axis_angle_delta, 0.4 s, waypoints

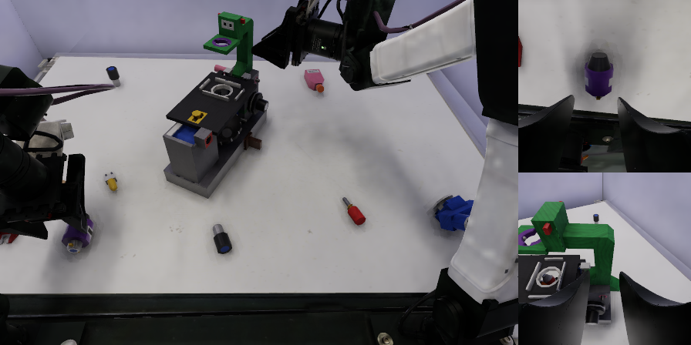R 485 -58 199, 45 89 1, 89 -45 0, 38. L 165 265 62, 27 3 -96, 15 -99 1, 57. Camera -85 -25 483, 64 -4 -76, -3 -100 3

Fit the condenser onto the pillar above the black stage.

right position: 0.0 0.0 0.0; gripper: 3.8
left position: 0.3 -0.1 -2.1; rotation: 0.39 0.92 0.00 0.8; gripper: 5.8
